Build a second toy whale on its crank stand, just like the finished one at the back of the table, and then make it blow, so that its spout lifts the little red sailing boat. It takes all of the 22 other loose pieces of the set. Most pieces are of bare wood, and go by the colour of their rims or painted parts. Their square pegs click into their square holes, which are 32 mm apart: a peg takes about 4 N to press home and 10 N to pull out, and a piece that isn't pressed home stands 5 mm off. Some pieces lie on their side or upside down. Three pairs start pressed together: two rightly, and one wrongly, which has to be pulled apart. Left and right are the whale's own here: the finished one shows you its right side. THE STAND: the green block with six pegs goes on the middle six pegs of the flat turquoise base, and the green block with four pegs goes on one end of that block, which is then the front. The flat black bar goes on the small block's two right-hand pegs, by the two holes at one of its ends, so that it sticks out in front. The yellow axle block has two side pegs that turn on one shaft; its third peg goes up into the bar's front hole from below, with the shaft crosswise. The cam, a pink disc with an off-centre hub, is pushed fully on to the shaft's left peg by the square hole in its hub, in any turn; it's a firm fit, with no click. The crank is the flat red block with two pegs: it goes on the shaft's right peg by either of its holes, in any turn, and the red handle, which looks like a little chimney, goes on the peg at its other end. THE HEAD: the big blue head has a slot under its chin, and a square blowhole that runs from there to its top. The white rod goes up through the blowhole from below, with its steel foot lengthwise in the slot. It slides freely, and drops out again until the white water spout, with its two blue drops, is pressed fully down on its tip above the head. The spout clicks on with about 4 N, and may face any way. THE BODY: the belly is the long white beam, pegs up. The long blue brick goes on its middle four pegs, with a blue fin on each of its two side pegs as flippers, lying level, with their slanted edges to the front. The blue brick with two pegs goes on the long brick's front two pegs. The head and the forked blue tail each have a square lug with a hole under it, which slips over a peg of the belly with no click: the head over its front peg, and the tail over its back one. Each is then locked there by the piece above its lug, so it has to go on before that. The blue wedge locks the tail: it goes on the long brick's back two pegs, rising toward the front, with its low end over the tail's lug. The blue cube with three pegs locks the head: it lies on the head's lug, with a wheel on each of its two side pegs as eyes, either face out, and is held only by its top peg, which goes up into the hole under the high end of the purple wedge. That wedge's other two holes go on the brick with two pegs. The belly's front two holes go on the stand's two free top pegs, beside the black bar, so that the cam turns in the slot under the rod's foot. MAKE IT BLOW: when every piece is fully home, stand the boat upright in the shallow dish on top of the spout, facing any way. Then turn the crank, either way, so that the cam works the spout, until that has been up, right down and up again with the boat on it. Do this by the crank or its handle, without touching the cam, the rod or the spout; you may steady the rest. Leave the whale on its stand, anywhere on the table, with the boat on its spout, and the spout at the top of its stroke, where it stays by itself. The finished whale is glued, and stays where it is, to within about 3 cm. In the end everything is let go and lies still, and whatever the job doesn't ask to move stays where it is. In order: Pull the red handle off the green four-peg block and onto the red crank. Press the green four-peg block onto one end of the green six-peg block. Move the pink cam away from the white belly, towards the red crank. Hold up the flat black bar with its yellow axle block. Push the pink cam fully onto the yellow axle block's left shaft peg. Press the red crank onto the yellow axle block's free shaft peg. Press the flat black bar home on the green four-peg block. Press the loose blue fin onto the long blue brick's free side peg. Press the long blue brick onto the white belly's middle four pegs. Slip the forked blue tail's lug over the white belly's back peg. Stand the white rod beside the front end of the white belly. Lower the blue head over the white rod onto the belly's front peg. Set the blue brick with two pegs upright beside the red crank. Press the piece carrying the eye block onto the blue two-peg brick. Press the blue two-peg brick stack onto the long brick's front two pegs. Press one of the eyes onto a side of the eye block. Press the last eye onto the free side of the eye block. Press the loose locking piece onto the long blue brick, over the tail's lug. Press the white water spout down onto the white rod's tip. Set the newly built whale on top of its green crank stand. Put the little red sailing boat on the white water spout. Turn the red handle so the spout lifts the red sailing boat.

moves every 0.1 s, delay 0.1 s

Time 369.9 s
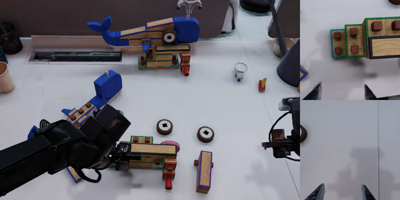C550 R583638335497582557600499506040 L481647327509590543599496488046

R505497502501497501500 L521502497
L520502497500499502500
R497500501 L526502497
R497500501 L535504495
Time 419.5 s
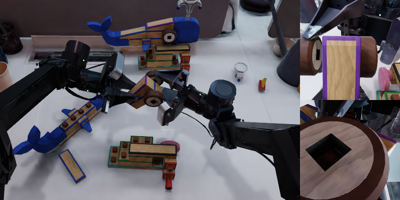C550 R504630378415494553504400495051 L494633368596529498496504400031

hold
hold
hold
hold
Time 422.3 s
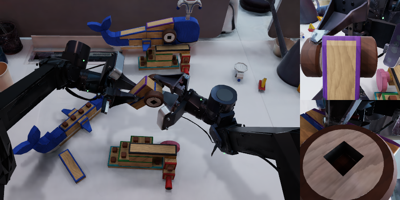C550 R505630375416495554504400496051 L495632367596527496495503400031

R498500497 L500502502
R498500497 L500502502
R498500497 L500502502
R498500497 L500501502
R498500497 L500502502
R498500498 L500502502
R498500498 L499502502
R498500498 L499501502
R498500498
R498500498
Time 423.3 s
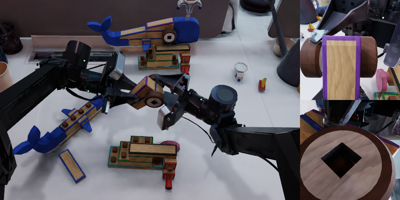C550 R505630375416495554504400496051 L495632367596528496495503400031

R498500498
R498500498
R498500498
R500500500
R502501502500500500490
R502501504
R502501506
R501501509
R501501511
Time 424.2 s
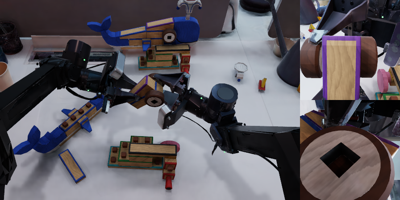C550 R504630375415495553504400496051 L495632368596528497496504400031

R502501512
R504503514499502500490 L501500498
R505503515499503500490 L501500497
R507504513499505500490 L502499497
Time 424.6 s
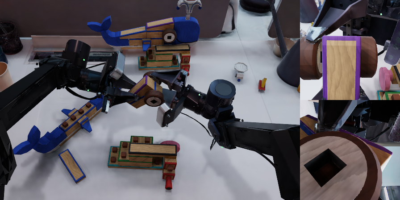C550 R502629376412494547504400495051 L494633368596529498497505400031

R510505510498507500490 L501498497
R510505510498508500490 L501498497
R510505509499508500490 L501498497
R510503510499508500490 L501497498
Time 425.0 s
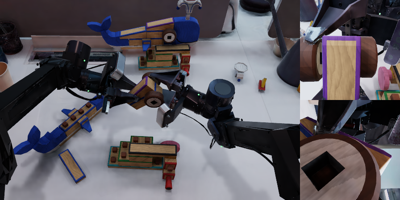C550 R502629375412494547504400495051 L495634368596529497496503400031

R510503511499508500490 L501496499
R510503511499508500490 L501497499
R510503512499508500490 L500497499
R510503512499508500490 L500498500
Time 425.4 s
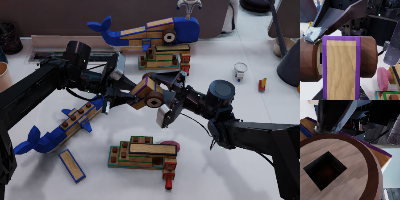C550 R502629375412494547504400495051 L495633368596529497496503400031

R509503511499507500490
R508502510499506500490
R507501508499505500490
R505501505
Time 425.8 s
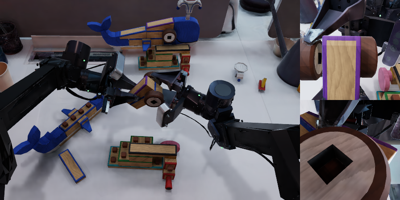C550 R503630377414495551504400496051 L494633368596528497496504400031

R502500503
hold
hold
hold
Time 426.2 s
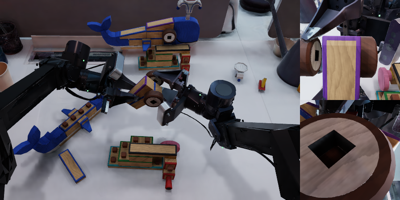C550 R504630378415495553504400496051 L494633368596528497496504400031

hold
R500500497
R499500495500500499490
R499499494
R499496495
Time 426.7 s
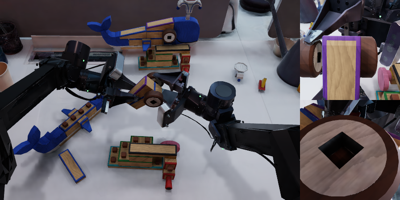C550 R504631377415496553503400497051 L494633368596528497496503400031

R499497497
R499498497
R499497496
R499497496
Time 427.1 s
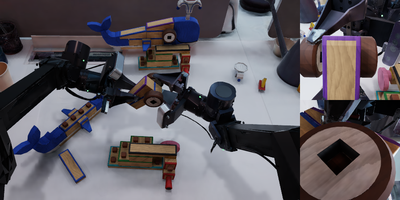C550 R504631376415496553502400497051 L494633368596528497496504400031

R500497496
R500498495
R499498495
R499498495
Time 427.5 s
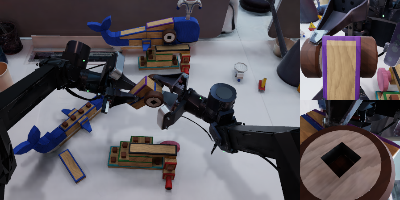C550 R504631375416497554502400497051 L494633367596528497496503400031

R498497495
R498497495
R497497496
R497497496
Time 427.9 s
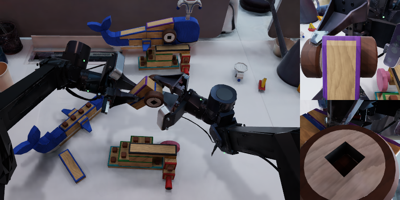C550 R505631375416496555502400497051 L495633367596528496495503400031

R497497496
R497497496
R497497496
R497498496
R497498497
R497499497
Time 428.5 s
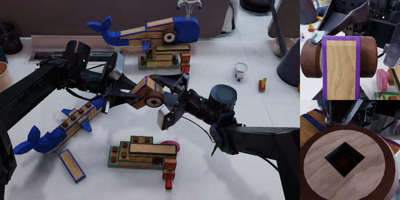C550 R505631375416496555502400496051 L495633367596527496495503400031

R498499497
R498499497
R498499497
R498500498
R498500498
R498500498
R498500498
R498500498
R498500498
R498500498
R498500498
R500500500
R502500502500500500490
R502500504
R501500506
R501501509
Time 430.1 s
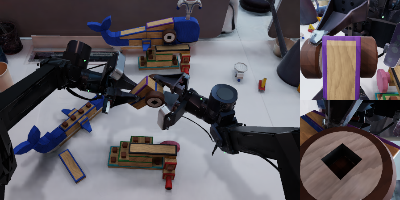C550 R504629375415495553503400495051 L495633367596528497495504400031

R502503511
R503504513499502499490
R504503515 L500498498
R506504516498504500490 L501498498
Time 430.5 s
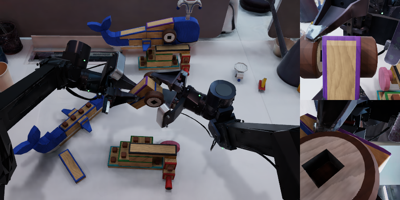C550 R502628376413494549503400493051 L494633368596529498496504400031

R509506513498505500490 L501498497
R510506510497507500490 L502498497
R511506510497507500490 L502498497
R511506509497507500490 L501497498
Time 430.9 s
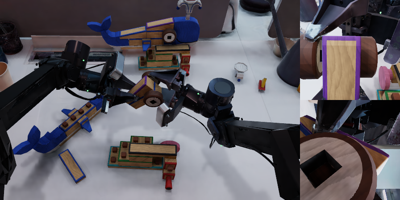C550 R502629376412494547503400493051 L494634368596530498497504400031

R510506510497507500490 L501497499
R510506511497507500490 L501498499
R510506511497507500490 L501498499
R510506511497507500490 L501498500
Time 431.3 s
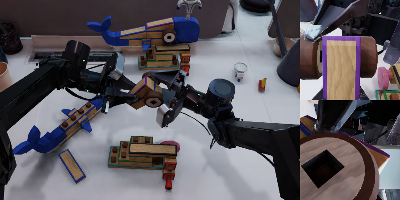C550 R502629375412494547503400493051 L494633368596529497496503400031

R510505511497507500490
R508503510498506500490
R506502507499505500490
R504501504
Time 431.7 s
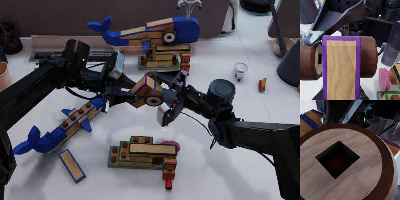C550 R504630377414496552502400495051 L494633368596528498496505400031

R502500502
hold
hold
R501498503
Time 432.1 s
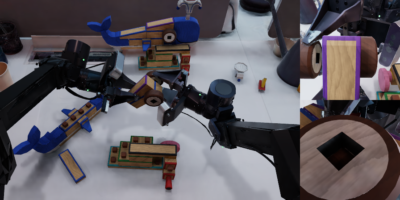C550 R504630378415496552502400495051 L494633368596528497496504400031

R501497506501500501490
R501496506
R500499501
R499500497
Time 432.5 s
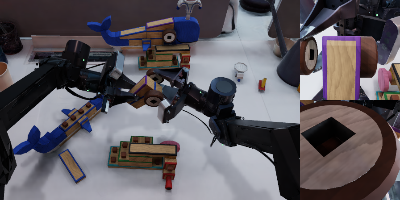C550 R505629380415495553503400495051 L494633368596528497496504400031

R498500496
R498499495
R498497496
R499496497
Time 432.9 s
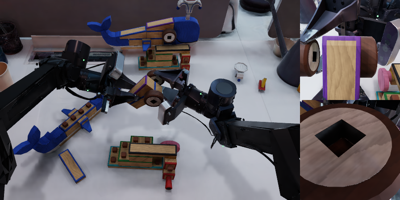C550 R505631379415496553502400496051 L494633368596528497496504400031

R499495498
R498495498
R498496498
R499496498
R499496498
R499498499
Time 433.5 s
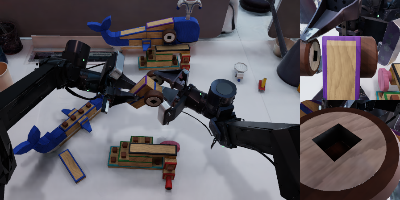C550 R505630378415495553503400495051 L494633368596528497496504400031

hold
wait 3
R500500497
R499500494499500500490
R499500495
